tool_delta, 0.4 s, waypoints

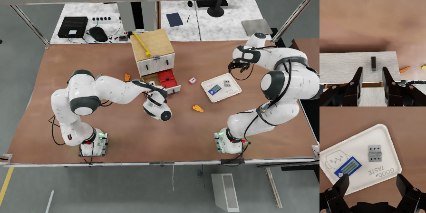R 586 1007 755, 0 100 -1, 100 0 -4, 88. L -46 1089 551, -20 71 67, -96 -2 -27, 36. Camera 1192, -2 91 41, 100 2 0

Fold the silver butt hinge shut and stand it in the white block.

R491511588499500495500 L501503499499499501499
